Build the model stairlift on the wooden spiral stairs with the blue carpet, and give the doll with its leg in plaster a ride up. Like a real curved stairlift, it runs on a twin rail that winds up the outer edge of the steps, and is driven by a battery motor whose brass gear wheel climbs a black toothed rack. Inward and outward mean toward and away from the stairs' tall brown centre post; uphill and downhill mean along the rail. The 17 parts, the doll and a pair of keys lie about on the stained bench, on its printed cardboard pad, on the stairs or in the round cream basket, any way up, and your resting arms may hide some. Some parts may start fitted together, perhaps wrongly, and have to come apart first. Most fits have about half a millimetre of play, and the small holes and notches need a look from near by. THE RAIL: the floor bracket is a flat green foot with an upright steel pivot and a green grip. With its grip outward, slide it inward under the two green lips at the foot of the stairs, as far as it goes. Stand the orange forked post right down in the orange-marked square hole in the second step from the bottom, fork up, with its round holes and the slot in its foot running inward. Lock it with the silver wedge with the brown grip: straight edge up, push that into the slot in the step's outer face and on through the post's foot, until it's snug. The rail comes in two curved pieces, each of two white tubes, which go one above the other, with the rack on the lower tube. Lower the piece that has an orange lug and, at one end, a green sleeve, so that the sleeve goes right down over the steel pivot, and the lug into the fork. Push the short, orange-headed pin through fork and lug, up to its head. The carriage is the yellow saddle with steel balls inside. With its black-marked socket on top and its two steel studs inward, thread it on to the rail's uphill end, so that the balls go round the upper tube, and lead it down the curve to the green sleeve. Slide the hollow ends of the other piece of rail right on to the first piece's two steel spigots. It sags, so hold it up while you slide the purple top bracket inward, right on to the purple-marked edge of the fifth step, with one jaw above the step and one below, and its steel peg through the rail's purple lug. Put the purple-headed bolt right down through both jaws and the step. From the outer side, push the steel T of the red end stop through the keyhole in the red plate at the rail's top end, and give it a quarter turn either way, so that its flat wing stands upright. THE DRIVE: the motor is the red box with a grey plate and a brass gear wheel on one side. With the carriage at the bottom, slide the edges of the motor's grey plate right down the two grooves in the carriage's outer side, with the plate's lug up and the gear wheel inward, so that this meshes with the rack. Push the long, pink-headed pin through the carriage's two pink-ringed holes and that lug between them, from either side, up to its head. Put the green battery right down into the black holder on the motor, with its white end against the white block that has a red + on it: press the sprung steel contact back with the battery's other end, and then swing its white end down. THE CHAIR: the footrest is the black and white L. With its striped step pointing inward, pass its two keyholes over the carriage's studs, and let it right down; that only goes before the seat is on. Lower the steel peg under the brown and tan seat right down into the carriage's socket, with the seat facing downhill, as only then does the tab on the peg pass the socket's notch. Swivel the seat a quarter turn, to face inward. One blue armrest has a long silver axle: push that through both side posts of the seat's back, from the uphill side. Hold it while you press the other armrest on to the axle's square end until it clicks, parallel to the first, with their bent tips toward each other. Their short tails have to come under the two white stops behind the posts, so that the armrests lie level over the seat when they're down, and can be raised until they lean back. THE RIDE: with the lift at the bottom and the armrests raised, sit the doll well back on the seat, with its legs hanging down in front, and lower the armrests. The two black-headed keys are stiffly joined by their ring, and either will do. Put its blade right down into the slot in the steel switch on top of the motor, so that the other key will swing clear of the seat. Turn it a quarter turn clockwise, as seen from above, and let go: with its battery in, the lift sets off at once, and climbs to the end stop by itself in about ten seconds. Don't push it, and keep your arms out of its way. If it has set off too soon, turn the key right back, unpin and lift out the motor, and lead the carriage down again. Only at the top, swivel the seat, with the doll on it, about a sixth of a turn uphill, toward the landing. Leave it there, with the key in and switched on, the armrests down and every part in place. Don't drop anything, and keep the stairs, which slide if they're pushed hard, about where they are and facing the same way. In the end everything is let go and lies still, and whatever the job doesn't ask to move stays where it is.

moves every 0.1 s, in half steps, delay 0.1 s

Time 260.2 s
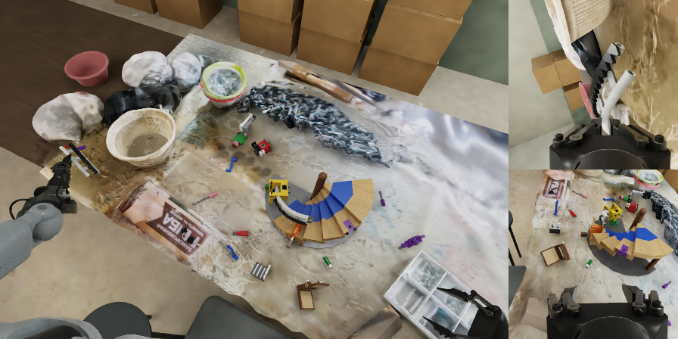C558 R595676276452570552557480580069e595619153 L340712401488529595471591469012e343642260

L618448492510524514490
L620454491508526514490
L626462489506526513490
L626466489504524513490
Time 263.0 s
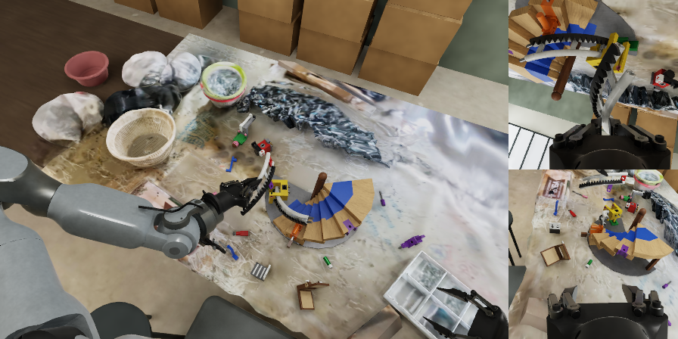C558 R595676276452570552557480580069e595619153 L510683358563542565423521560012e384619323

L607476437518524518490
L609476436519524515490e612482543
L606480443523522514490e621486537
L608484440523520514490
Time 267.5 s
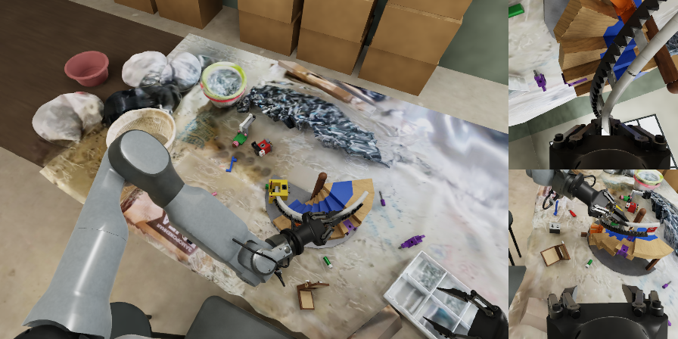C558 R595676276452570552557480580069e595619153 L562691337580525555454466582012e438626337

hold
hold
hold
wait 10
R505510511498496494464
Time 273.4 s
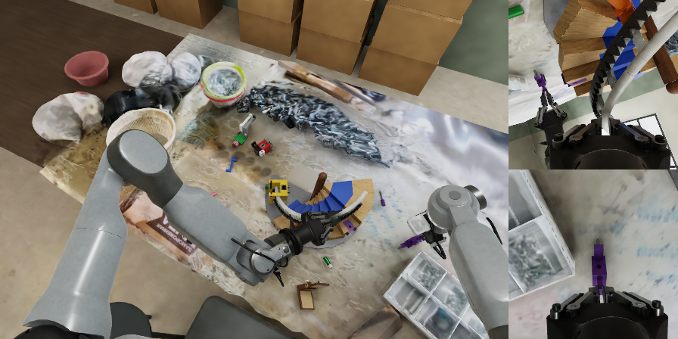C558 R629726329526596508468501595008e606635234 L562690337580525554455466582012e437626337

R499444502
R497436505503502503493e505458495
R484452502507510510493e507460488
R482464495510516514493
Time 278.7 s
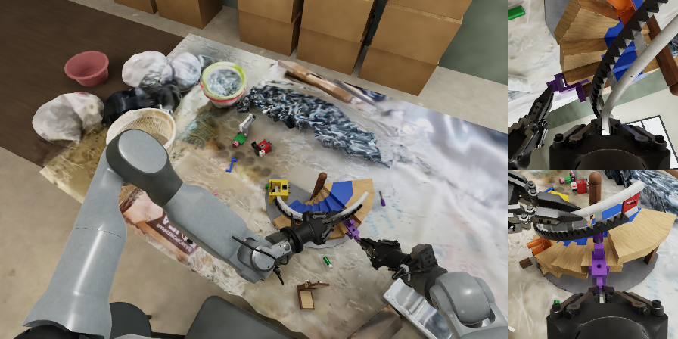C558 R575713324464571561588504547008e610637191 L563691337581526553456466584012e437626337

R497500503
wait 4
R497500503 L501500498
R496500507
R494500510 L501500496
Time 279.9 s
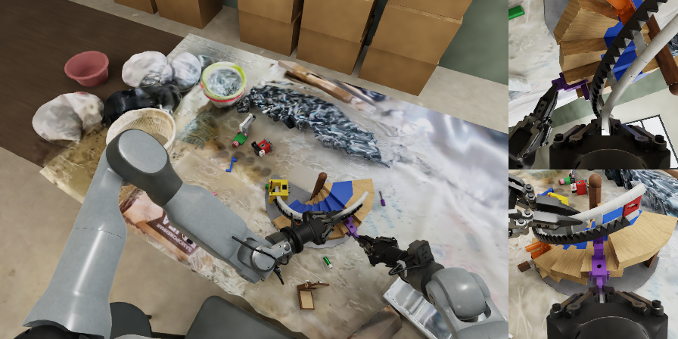C558 R573713326464571561588504547008e611638193 L563691337581526553456466583012e437626337

R495500505
Re502488508
Re502488506
hold
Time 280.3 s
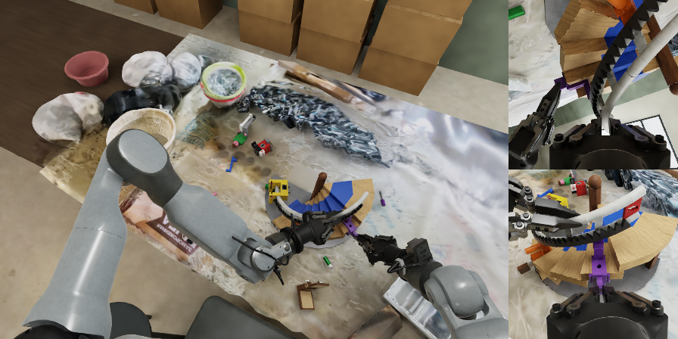C558 R573713327464571561588504547008e611637194 L563691337581526553456466583012e437626337

hold
hold
R499500502500500500531 L502500499499500498515
R499500502500500500531 L502500499499500498514
R500500500500500500525 L501498502502500499512
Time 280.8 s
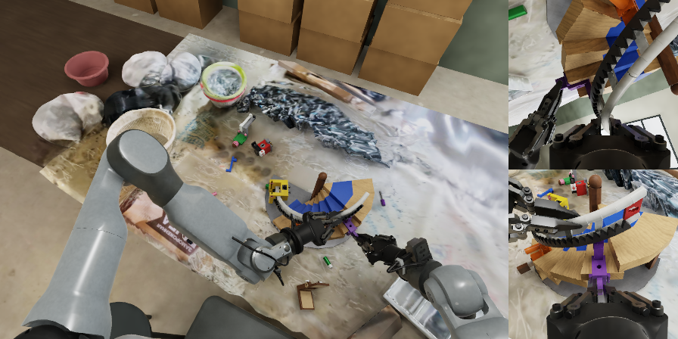C558 R572713327464571560588504547030e611636194 L563692336581526552457467584022e437626337

R502500499500500500508 L500496506
L500496506
L500496506
L500496506
L498496509
L500496506
L500496506
R509484487 L482492497
R514470475 L467488486
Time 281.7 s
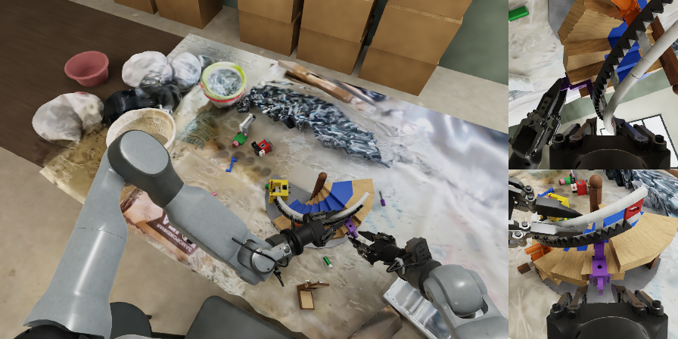C558 R573713327464571560588505547037e611636194 L563691336581525552457466584025e436626337

R526462474502504499500 L448486479498502501500
R531458479 L440482478496504499500
R541476499504508501500 L433482498493508498500
R550490521509514502500 L433486515489514499500
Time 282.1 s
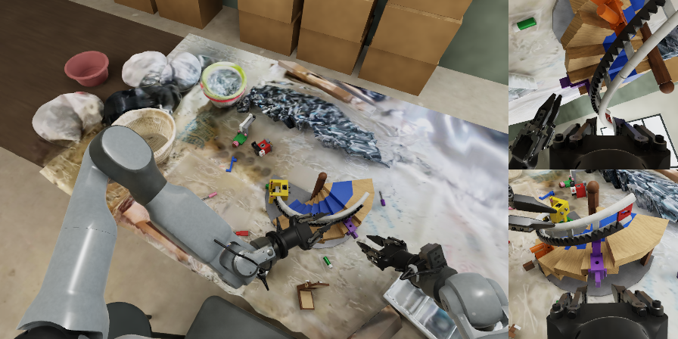C558 R577707322465571561589504546037e610634188 L553689332583526550459468585025e426622336

R565516546512522505500 L413494543487518499500
R576532562514526504500 L398498552485522498500
R576552570512528505500 L384508562485518500500
R567564575512528505500 L385508564487518499500
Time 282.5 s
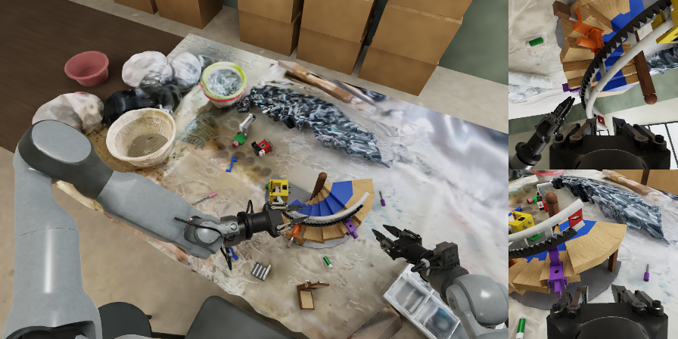C558 R593710335476562574596503529037e610637192 L532689339590531531475480595025e397615329

R561574574512530505500 L385510564489518499500
R554578572512530505500e497536571 L382510569490516501500
R543572563509526504500e494534566 L379510565492516502500e405522435
R534564555506520500500 L379508565494516502500e418530438
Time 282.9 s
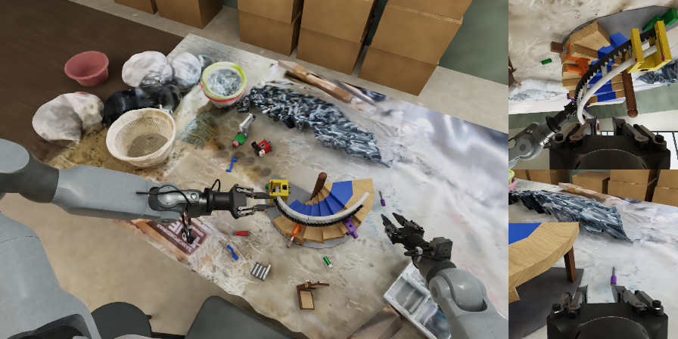C558 R606723349492554584600503508037e610644203 L509691347594533512491489599025e376615318

R520542540504514501500 L376508562492514502500
R511532526502510501500 L376506560493514504500
R504512515 L375504558495512505500
R500504506 L375504556495512505500
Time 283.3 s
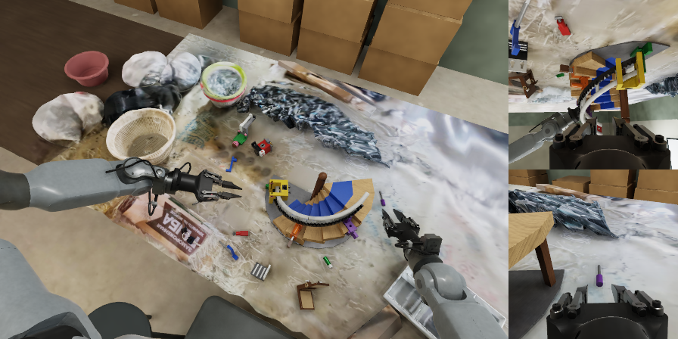C558 R609729355498552585600503501037e609648210 L488693355593536499503495600025e366619310

L389504548495510505500
L403504546497506505500e488518489
L432502532499504504500e488518489
L453500526
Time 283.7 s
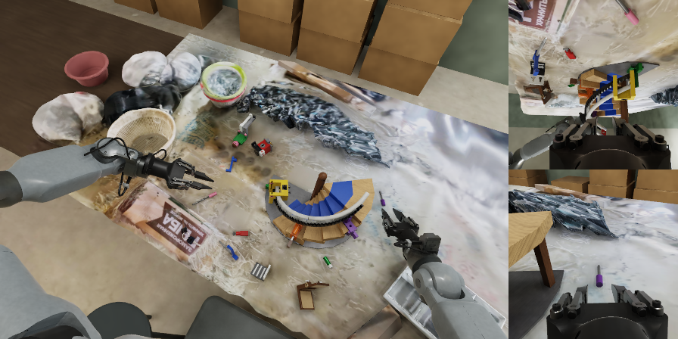C558 R609729355498552585600504500037e609648210 L466694362591539489512499599025e363621307

L480498512
L491500507
L497498503
L497498503
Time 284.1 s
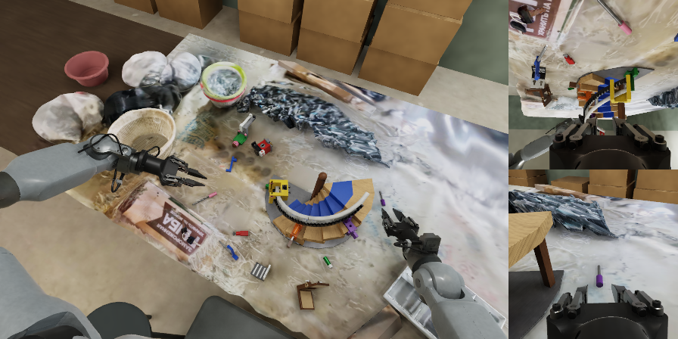C558 R609729355498552585600504500037e609649211 L464694363591540489512499599025e362622306

L497498505
L499498504
L499498502
L499498502
L499496502
L499496502
L499498502
L499498502
L499496502
R501508510496502499500 L499496502
R500514521492504500500 L499498502
R498516536492504500500 L499498502
R497518542494504500500 L499496502
R498518538 L499496502
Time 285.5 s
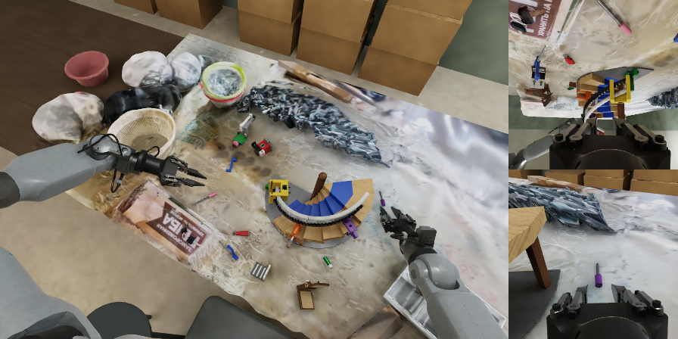C558 R610733359501557582600504497037e608650215 L464694363591540490512499599025e362622306

R496516530 L499498502
R499510517 L499498502
R497504505 L499496502
L499496502
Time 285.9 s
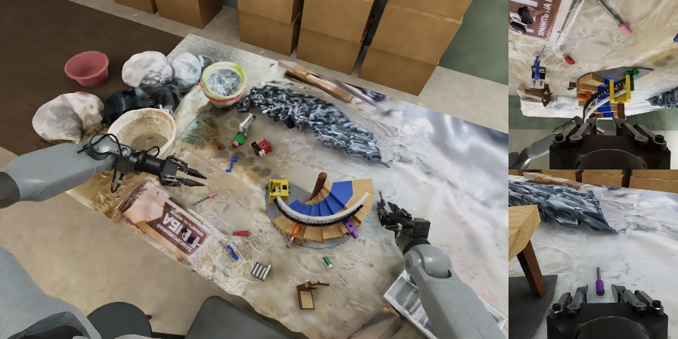C558 R609735364501557582600503496037e606652221 L464694363591540490512499599025e362622306

L499498502
L499498502
L499496502
L499496502
L499498502
L501498502
L501496502
L499496502
L499498502
L499498504
R500500500500500500462 L499496504
R500500500500500500462 L499496504
R500500500500500500474 L499498502
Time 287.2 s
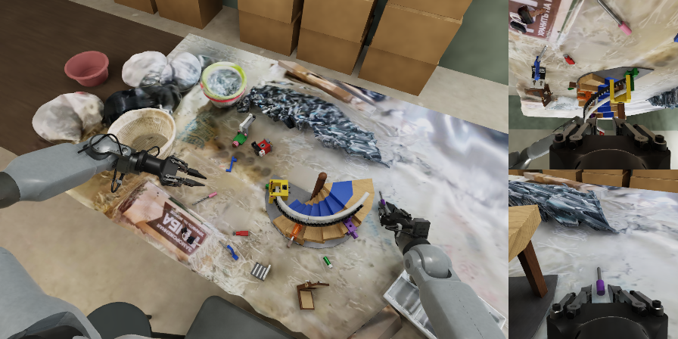C558 R609735364501557582600504496019e606652221 L464694363591540489512499599025e362622306

R500500500500500500489 L499498502
R500500500500500500489 L499496504
R500500500500500500489 L499496504
L499498502
L499498502
L499496504
L499496504
L499498502
L499498502
L499496504
L499496504
L499498502
L499498502
L499496504
L499496504
L499498502
R500482500 L499498502
R500462500 L499496504
R502442501501498498490 L499496504
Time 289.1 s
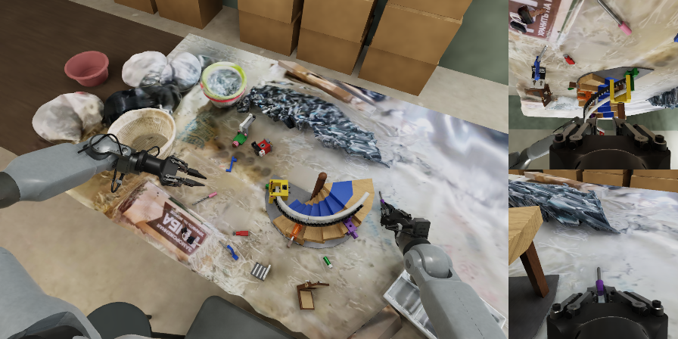C558 R609733364501558582600504497011e607650220 L464694363591540489512499599025e362622306

R505432503503496495490 L499498502
R501436498508490483490 L499498502
R498444494511482474490 L499496504
R491450482511472459490 L499496504
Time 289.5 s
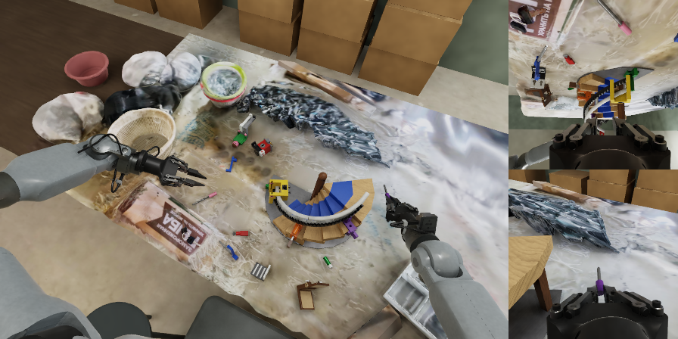C558 R608722364500555584600495503011e609646217 L464694363591540489512499599025e362622306

R492444477515466450490 L499498502
R489440474516460446490 L499498502
R492442471514460446490 L499496504
R492442471514460446490 L499496504
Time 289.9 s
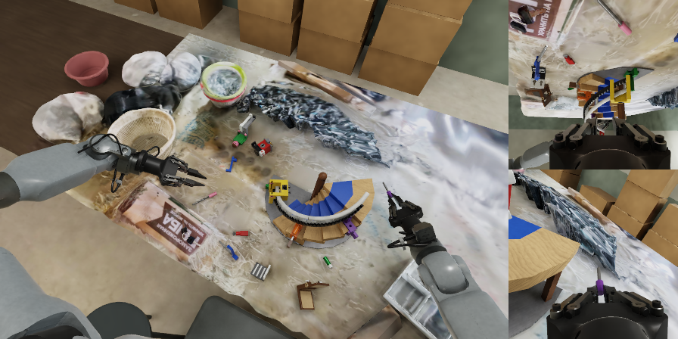C558 R605712359496546588587459526011e611641209 L464694363591540489512499599025e362622306

R490442472513458444490 L499498502
R489448470511458443490 L499498502
R489448470509456443490 L499496504
R485456469505454445490 L499496504
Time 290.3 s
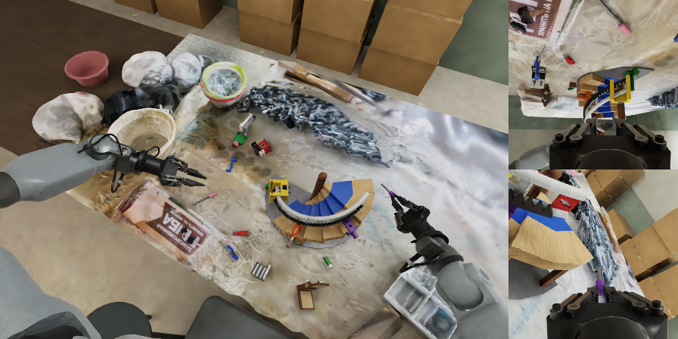C558 R602702353485543589552426544011e611635202 L464694363591540489512499599025e362622306

R487460470503454445490 L499498502
R483466469503454443490 L499498502
R483470469501454444490 L499496504
R479474469499454444490 L499496504
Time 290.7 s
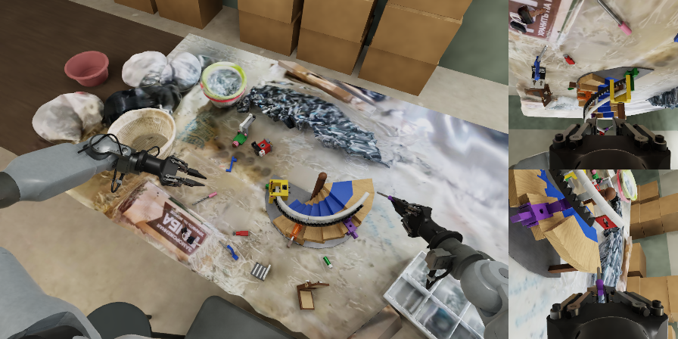C558 R599696346473550582500415552011e612630198 L464694363591540489512499599025e362622306

R479472471499452444490 L499498502
R475472470497452447490 L499498502
R475470472497452447490 L499496504
R468470474497452445490 L499496504
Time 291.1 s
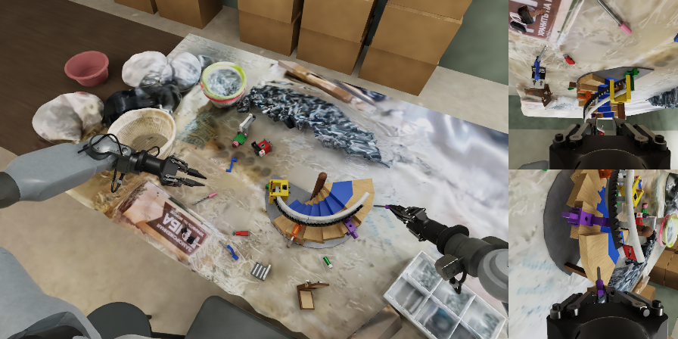C558 R595693338469565570450427546011e612627197 L464694363591540489512499599025e362622306

R464470477499452444490 L499498502
R453474482499450446490 L499498502
R450478485498450449490 L499496504
R439488490496448449490e486390547 L499496504
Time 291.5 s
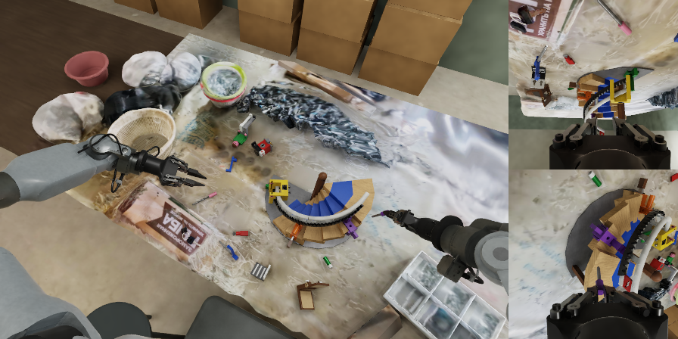C558 R589689333475577558414455523011e611621200 L464694363591540489512499599025e362622306

R442492494497448445490 L499498502
R438498503499452452490 L499498502
R437508503499458461490 L499496504
R453520503499470473490e478444548 L499496504
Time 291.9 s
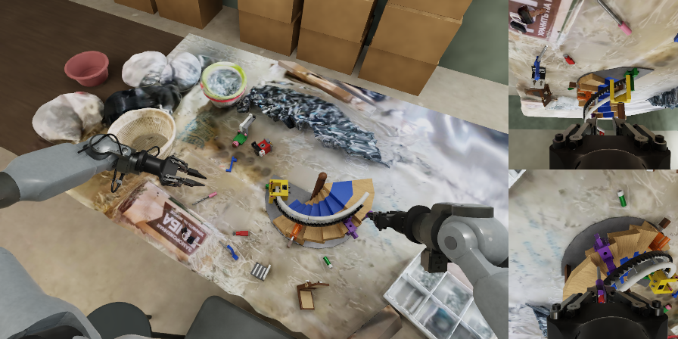C558 R577688333487586550401492488011e608604210 L464694363591540489512499599025e362622306

R465528502499480482490e478446541 L499498502
R490532501499490488490 L499498502
R494532500 L499496504
R498522499e491486513 L499496504
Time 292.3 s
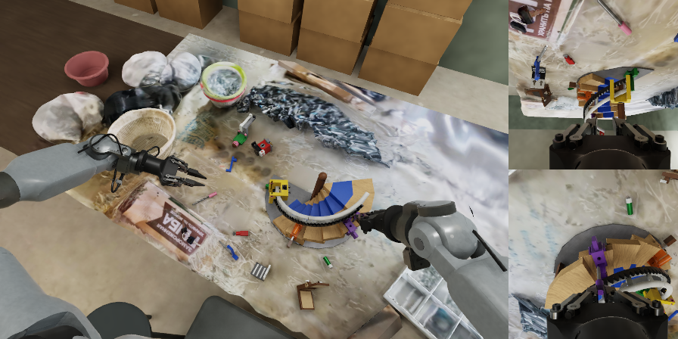C558 R572693334489586549402499479011e606597215 L464694363591540489512499599025e362622306

R499512498e492482508 L499498502
L499498502
L499496504
L499496504
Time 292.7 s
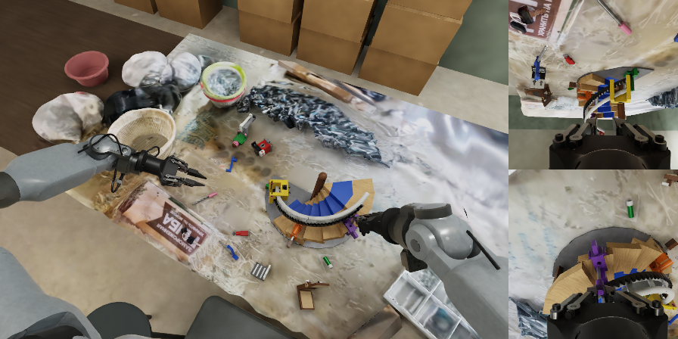C558 R572695334489587548402499479011e605596217 L464694363591540489512499599025e362622306

L499498502
L499498502
L499496502
L499496504
L499498504
L499498502
L499496502
L499496502
R499502498 L499498502
R499506496 L499498502
R498510494e488474508 L499496502
R500508494e482464511 L499496502
R502504493 L499498502
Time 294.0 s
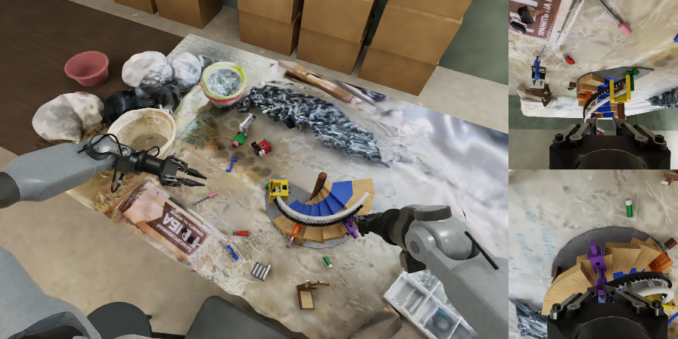C558 R572696334488586549402499479011e604594217 L464694363591540490512499599025e362622306

L499498502
L499498502
L499498502
L499498502
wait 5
R500504500
R500508500
R500508500e487480512
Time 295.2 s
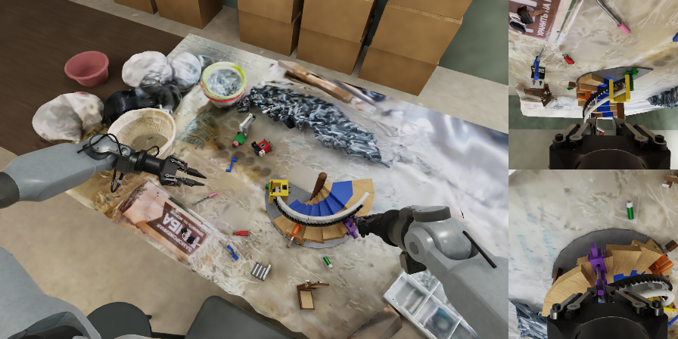C558 R572697333489587549402499479012e602591218 L463694364591539490512499599025e362622306

R499510498e483474515
R502508499
R502508499
R500508500
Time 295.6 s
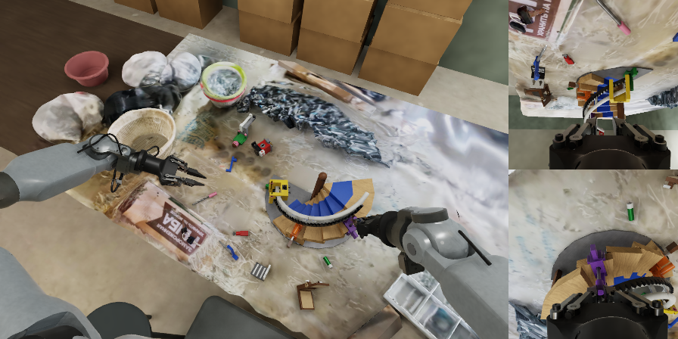C558 R572698333489587549402499479012e600588220 L463694364591539490512499599025e362622306

R502510499e487482512
R502506499e487482512
hold
hold
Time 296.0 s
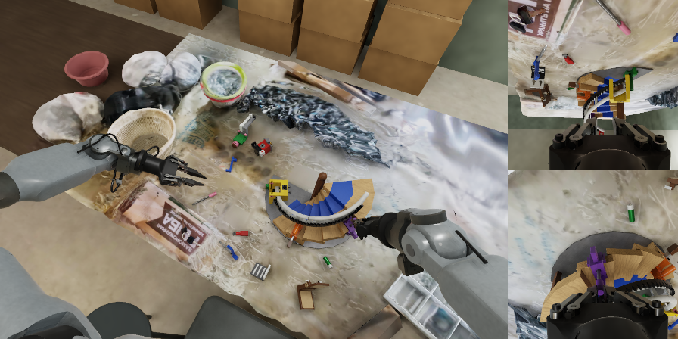C558 R572699333489587549402499479012e599586222 L463694364591539490512499599025e362622306

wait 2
R500510500
R500518500
R500526500
R500528500
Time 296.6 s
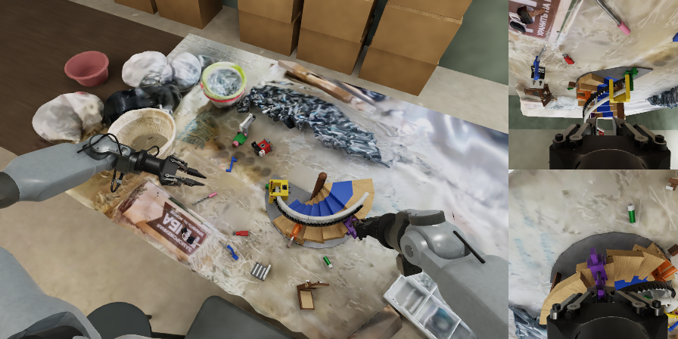C558 R572701333489587549402499479012e599587223 L463694364591539490512498599025e362622306

R500526500
R500524500e494500516
R500514500e493496512
R500506500
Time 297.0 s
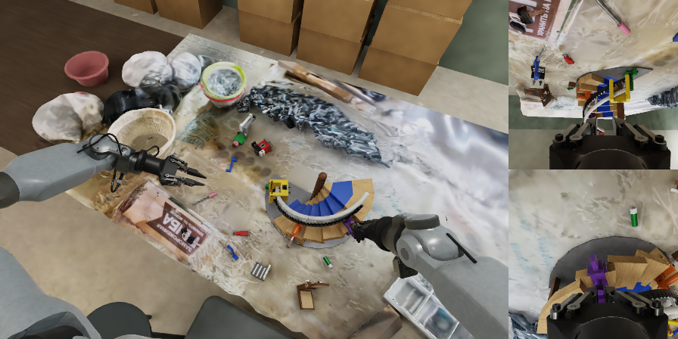C558 R572706333489587549402499479012e599588225 L463694364591539490512498599025e362622306

hold
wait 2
R500502500499500502531
R500502500499500502531
R502502499500500500526
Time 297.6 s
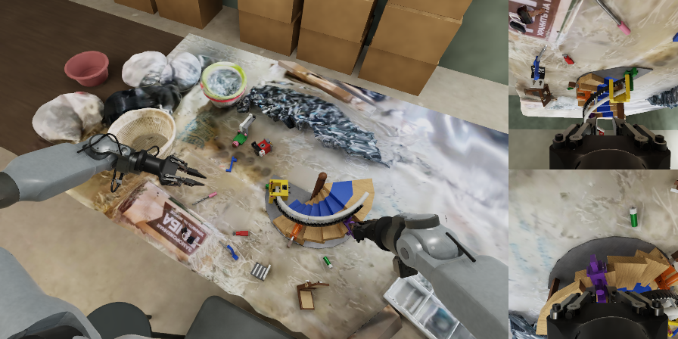C558 R572706333488587548402498479034e599588225 L463694364591539490512498599025e362622306

R499502498500500500508
hold
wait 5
R504484491
R505466482
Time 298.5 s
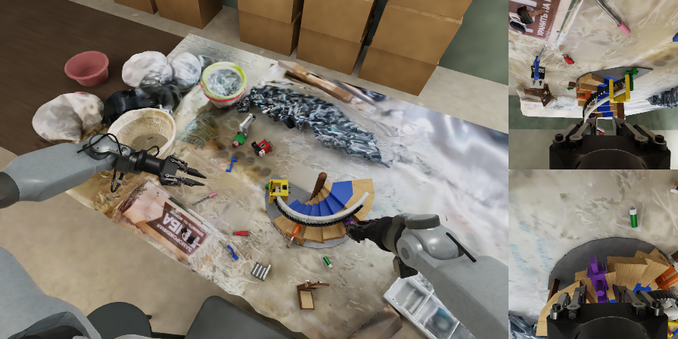C558 R572706333488587548402498479041e599587225 L463694364591539490512498599025e362622306

R504452478500502500500
R499448475501504502500
R482462480496512507500
R469478486493520512500e482468501
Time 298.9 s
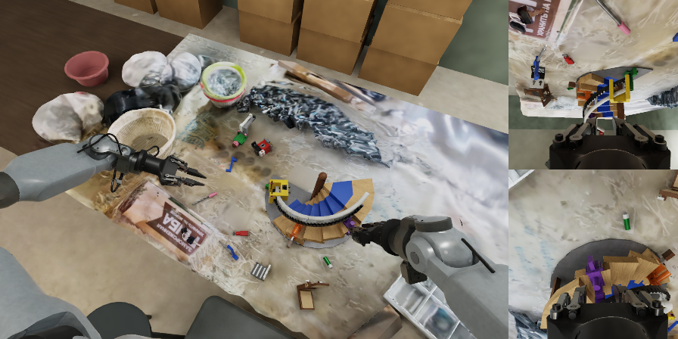C558 R572698327488588547401495484041e598583219 L463694364591539490512498599025e362622306

R441494490486528518500e473466528
R426504488481536522500
R411514494478538525500
R408522497477538527500
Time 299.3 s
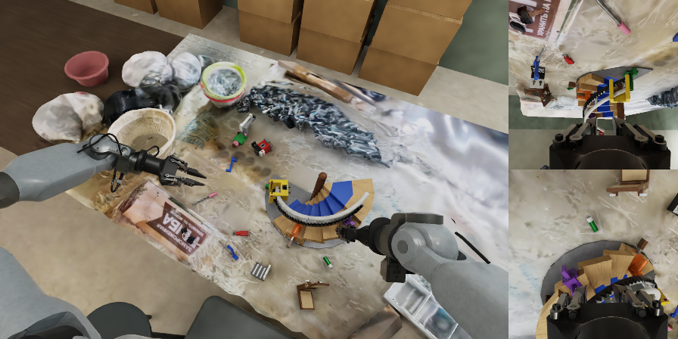C558 R558698325484591540403478512041e594579225 L463694364591539490512498599025e362622306

R410528505474540526500
R413530510474542524500
R413532514473540522500
R415536514471540523500
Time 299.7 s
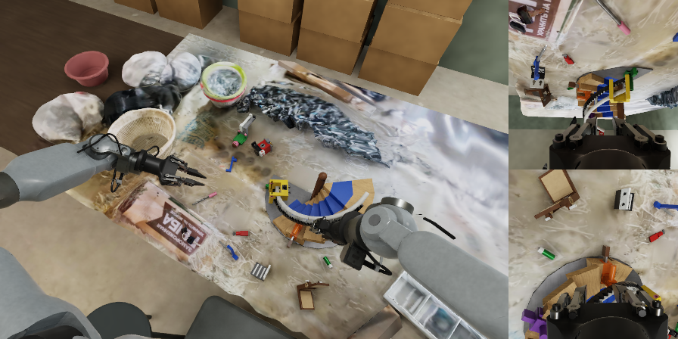C558 R541704325477593528418466546041e588579238 L463694364591539490512498599025e362622306

R418536519471540521500
R419536521469540521500
R417538521469540521500e477550573
R419540523469542521500e484560567
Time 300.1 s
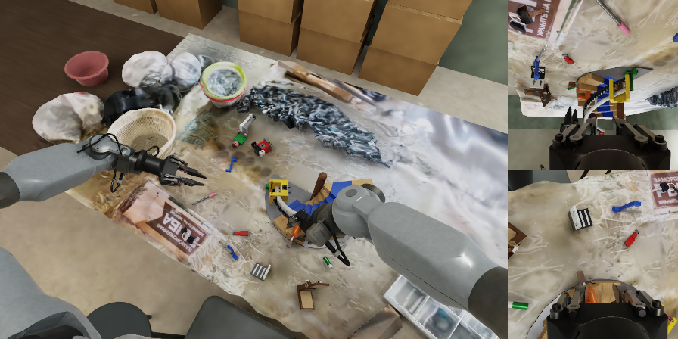C558 R527710328470594516440468573041e582584252 L463694364591539490512498599025e362622306

R417540521467542522500
R420538525467542522500
R422538526467540522500
R424540524464540521500e489590549
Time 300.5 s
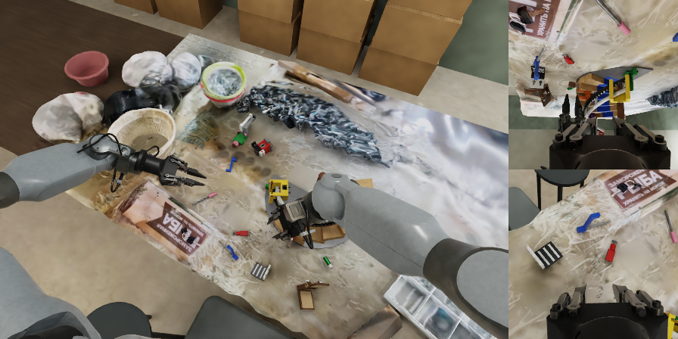C558 R511717332459591505471482594041e578596264 L463694364591539490512498599025e362622306

R434536523469534517500e494588539
R437528520476530519500
R456518514483520513500
R471512508488512508500
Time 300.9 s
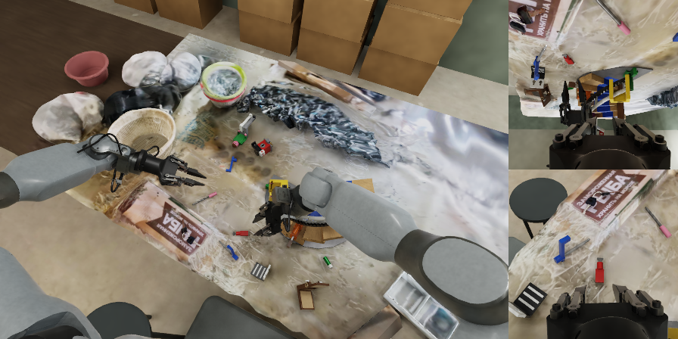C558 R500724336449586498495500600041e577610271 L463694364591539490512498599025e362622306

R484504509495506504500e501524504
R493500504e506516498
R497498503
R499498504
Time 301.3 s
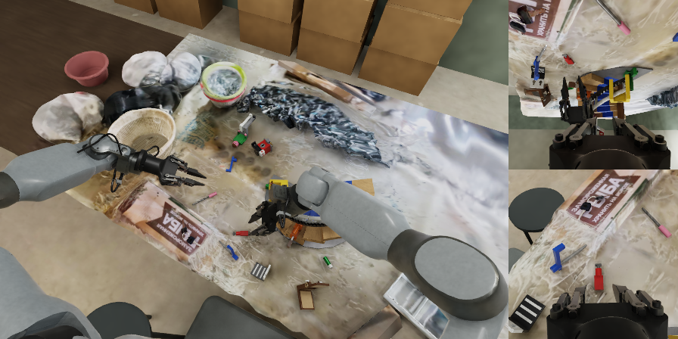C558 R497725337447585496499504600041e576614272 L463694364591539490512498599025e362622306

R499498502
R499496502
R497496503
R497496503
R499496502
R499498502
R499498502
R499496502
R499498502
R492510502501502498500
R485524500503502495500
R476536494501500496500
R473542493501500496500e494540510
